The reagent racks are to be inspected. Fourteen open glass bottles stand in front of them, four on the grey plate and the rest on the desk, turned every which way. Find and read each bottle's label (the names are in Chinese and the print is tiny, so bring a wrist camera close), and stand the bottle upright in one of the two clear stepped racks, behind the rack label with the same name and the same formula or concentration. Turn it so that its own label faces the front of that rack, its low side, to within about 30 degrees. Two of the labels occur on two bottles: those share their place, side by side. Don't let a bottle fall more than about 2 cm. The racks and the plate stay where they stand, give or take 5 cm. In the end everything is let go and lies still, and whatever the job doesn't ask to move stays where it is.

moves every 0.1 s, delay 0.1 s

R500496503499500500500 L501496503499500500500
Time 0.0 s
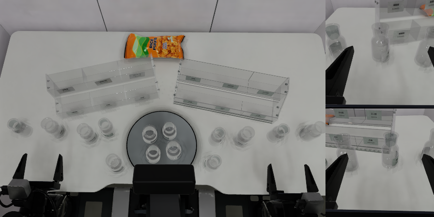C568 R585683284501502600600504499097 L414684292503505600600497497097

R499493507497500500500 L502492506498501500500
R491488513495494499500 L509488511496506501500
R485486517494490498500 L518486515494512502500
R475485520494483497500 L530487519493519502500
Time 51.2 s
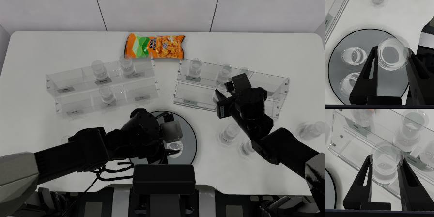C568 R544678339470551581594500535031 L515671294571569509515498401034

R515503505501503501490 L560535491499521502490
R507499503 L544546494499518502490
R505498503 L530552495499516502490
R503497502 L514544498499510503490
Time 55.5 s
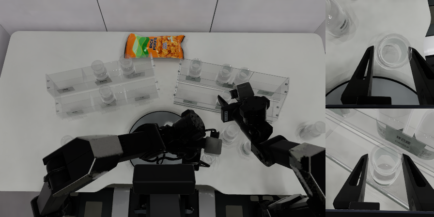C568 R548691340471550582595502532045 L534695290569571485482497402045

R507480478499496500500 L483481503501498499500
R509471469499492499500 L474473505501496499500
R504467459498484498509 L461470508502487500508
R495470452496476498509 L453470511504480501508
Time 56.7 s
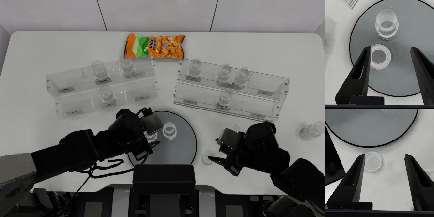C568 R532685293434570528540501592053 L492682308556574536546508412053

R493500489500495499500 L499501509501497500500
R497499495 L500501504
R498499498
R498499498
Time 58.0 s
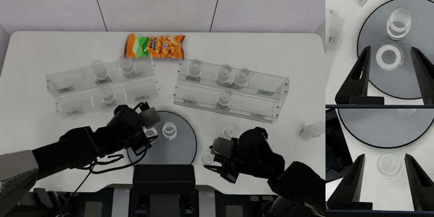C568 R530685290433570525535500594053 L492682310555574538549508413053

R503527503 L497523501501500493500
R503528500 L493530499500500497500
R504523500 L493528499
R503512501499501499467 L498515500499500500468
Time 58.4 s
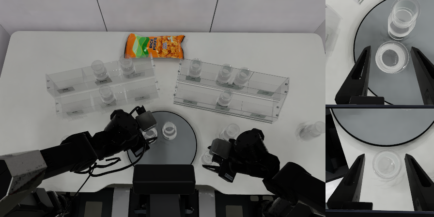C568 R530692291433570525536500593053 L491689311560570540550507413053

R503506501499501499467 L498509499499500501468
R502502502500501499480 L500502499499500500481
R502502501500501500486 L499502499499500500483
R502502501500500500486 L499502499500500501483
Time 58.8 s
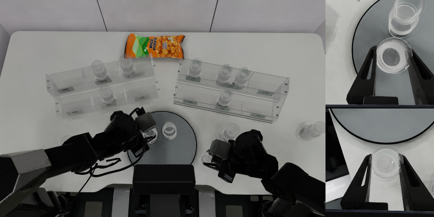C568 R530694291433570525536501593035 L491692311560570539550506413038

R502502501500500499486 L499501499500500501483
R502495501499501499490 L500499499
R501487501499502500490 L500495499
R503469505500512500490 L502489497499502500490
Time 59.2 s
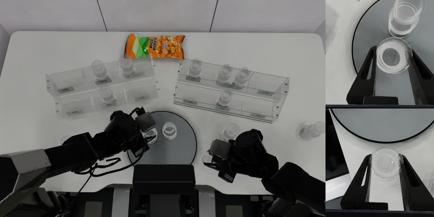C568 R531694291435572524537502593035 L491692311559570539550506413038

R504453509502521501490 L504483495498504499490
R507444514504525503490 L510484488496509497490
R514446520503529503490 L515488482495514497490
R522458529503532502490 L515496479493516497490
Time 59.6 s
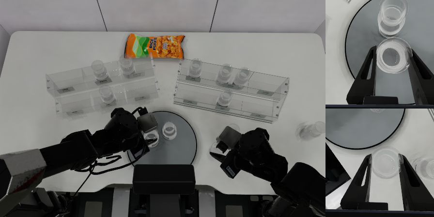C568 R537677298451573548571501571035 L494688306564572527539500408038

R525467534503533501490 L515500480493516497490
R530479538501536500490 L513504484494513498490
R532485539500537500490 L511504486495510498490
R533487539500536500490 L508503490497506499490
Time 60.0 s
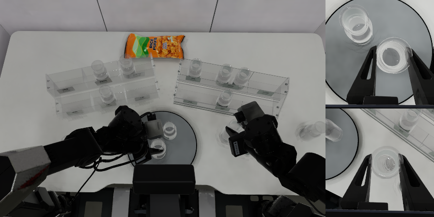C568 R549667312480571567596501527035 L498689298569572507521490403038

R533487540501536500490 L506501494499504499490
R534487541501537500490 L504499497
R534488541500537500490 L503498499
R535490543500536500490 L502497499
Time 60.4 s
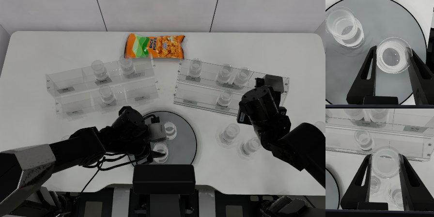C568 R561663325512571570598502482035 L499690297570572504518488402038

R536493544500535500490 L502497499
R536497542500532499490 L502497499
R534500541500528499490 L502498500
R525503530500519500490 L501498500
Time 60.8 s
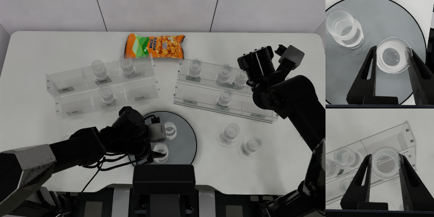C568 R575661341542571557579502439035 L500690297570572504517488402038

R517503520500512500490 L501498500
R508500508500506500490
R504498504
R502498501
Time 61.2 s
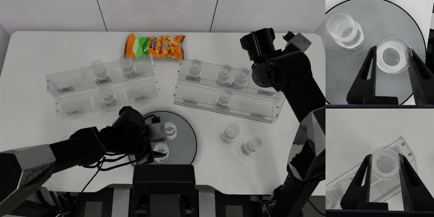C568 R580663347550572549569501428035 L500690297570571504517489402038

R502498500
R502498500
R502498500
R501498500
R500498500
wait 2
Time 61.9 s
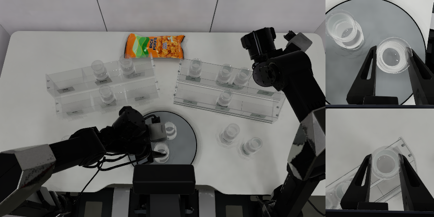C568 R580662348550571549569501428035 L500690297570571504517489402038

hold
R501501499501500500490 L500502500
R501503498502500501490 L500504500
R501506498 L500507500
R501508499 L499509500
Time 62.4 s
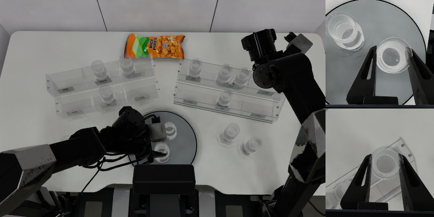C568 R581663347550571550569503428035 L500690297571571504517489402038

R500511500 L499508499
R500511500 L499507500
R500514500 L499505500
R500516501 L499504500
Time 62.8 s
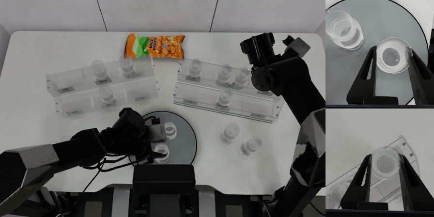C568 R581667348550570550569503427035 L500692297571570504517489402038

R500522500 L499503500
R501526499 L499503500
R501524498 L499503500
R501519498 L498504500
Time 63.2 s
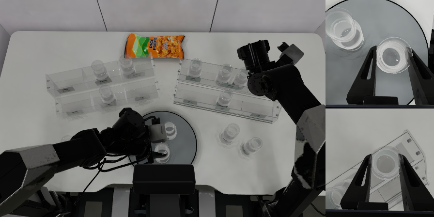C568 R581676348550570550569503427035 L500692297571570504517489402038

R500510499 L499503500
R500504499 L499503500
L499503500
L499502500
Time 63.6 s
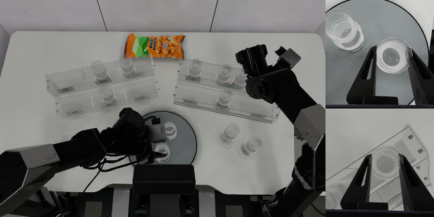C568 R581678348550570550569503427035 L501692297571570504517489402038

L499502500
L499502499
L499502499
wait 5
R500501500500500500514 L499501500499500501514
R499501500500500500511 L499501500500499501508
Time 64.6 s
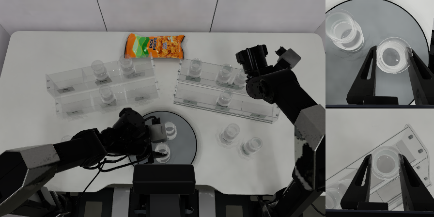C568 R581678348550571550569503427037 L500692297571570504517489402040

R499500500500500499508 L500500500500500500505
L502494502
R496493497 L499490501
R493487494 L497488501
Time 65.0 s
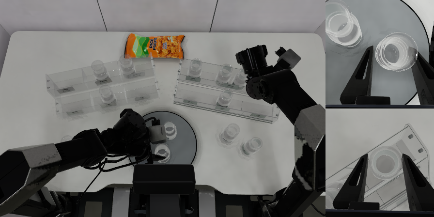C568 R581678347550571550568502427045 L499694296570572503517488402046

R484476483500498500500 L491479501
R476468472501496500500 L486471501
R476484456502493500508 L493459506506503493507
R480506444501491500508 L502451511511506489507
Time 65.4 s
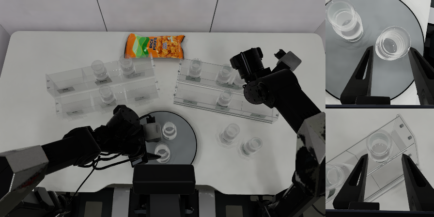C568 R575670337548571552570504429048 L496685296570571502514489402049

R486523435499491499505 L516469522512507488505
R488527436499490499500 L526488531512508488500
R490526442499490498500 L522510532508506492500
R491523447500491498500 L514521529505504495500
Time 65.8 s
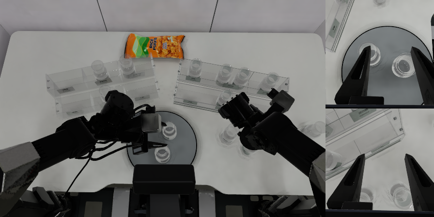C568 R571680313544571555577502436053 L503677306582557505502505400053

R492516463500493499500 L507519520503503498500
R495510476499494498500 L504514513
R497504489 L502506506
R499501495 L501500503
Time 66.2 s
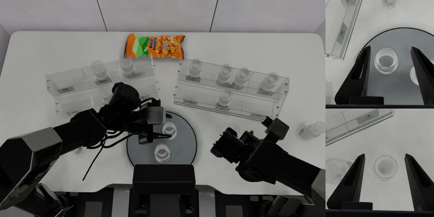C568 R569685302541571557580502440053 L505683311582557504500507400053

L501498502
L501497501
L501497501
L501497501
L501498501
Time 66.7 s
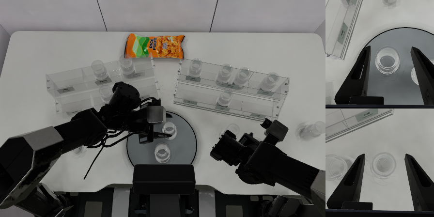C568 R568685302541571557580502441053 L505682311583556504500507400053

hold
hold
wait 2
R499512500 L500512502499500500500
R499524500 L500523503498500501500
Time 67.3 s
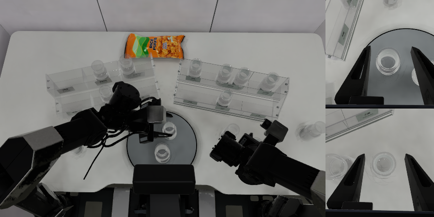C568 R568686302541571558581502441053 L506682312584554504500508400053

R499527499 L499532502497500503500
R500525499 L500531501497500503500
R499514500499500499467 L500519500498500501467
R500506500499500499467 L499510499499500501467
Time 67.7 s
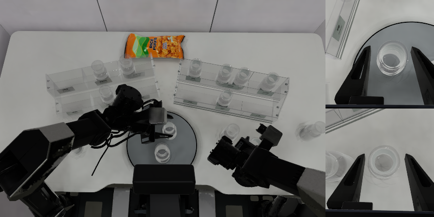C568 R568695302541571557581501441041 L506691313583556503499506400040

R499501501500500500480 L499504499499500501480
R499501501500500500488 L499502499499500501486
R499501501500500500487 L499502500500500501486
R499501501500500500487 L500502500500500500486
R499495503 L501495502
R500488504 L501490503
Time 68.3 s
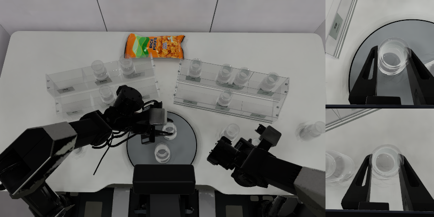C568 R568695302541571557581501441034 L506692313583556503499506400035

R503479515500489501490 L509479516499490500490
R507473525500479501490 L515472527499481499490
R511468533503475505490 L522468534500474498490
R514470536503472504490 L524470536499470499490
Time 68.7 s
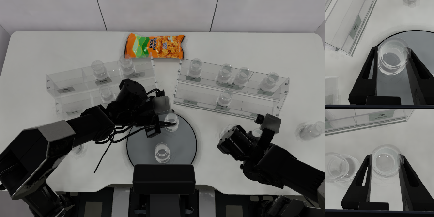C568 R568686310522573565595497470034 L509684323579558522525502403035

R518475539504471504490 L527476538498469499490
R520479541503472503490 L529482539497469500490
R522488540502477502490 L528492538497474501490
R521493541502480501490 L528500535497478501490
